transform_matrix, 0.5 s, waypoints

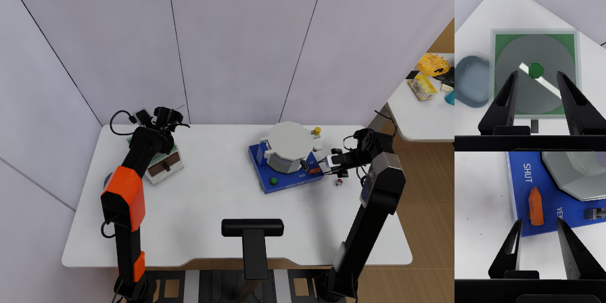R 387 -333 77, 15 59 -79, 95 14 29, 41. L 432 292 206, 57 41 -71, 60 -80 1, 46. Camera -81 49 943, 53 -2 -85, -1 -100 2
right matrix: -0.281 0.947 0.154 0.387 0.797 0.140 0.588 -0.333 0.535 0.288 -0.794 0.077; gripper: 0.041
left matrix: 0.565 0.597 0.569 0.432 0.431 -0.802 0.413 0.292 0.703 0.012 -0.711 0.206; gripper: 0.046

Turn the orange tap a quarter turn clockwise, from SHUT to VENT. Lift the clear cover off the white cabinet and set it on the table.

right matrix: -0.372 0.924 0.092 0.385 0.758 0.246 0.604 -0.326 0.536 0.294 -0.792 0.072; gripper: 0.032
left matrix: 0.502 0.597 0.625 0.438 0.374 -0.802 0.466 0.297 0.780 0.000 -0.626 0.198; gripper: 0.036
